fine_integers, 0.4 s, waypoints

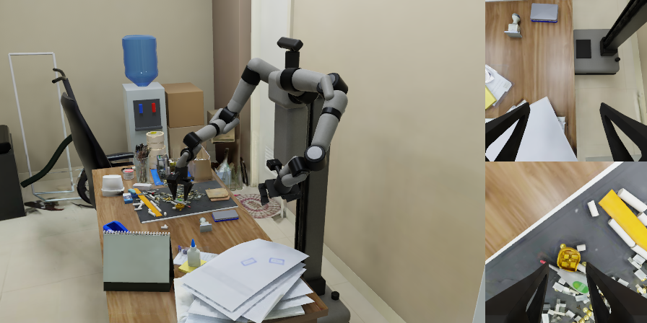R 534 1 54, 14 23 -96, 84 -55 -1, 47. L 292 461 207, 1 -57 -82, -100 1 -1, 89. Base. Camera 843 1713 847, -31 -89 -34, -94 33 0
53372,87,5428,-26259,-14190,-3562,4689,29203,46070,20675,18718,-18880,5950,8898,0,0,0

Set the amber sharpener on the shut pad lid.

53536,-375,3888,-26380,-14190,-3450,4840,29213,46060,20661,18707,-18867,5954,9000,0,0,-1
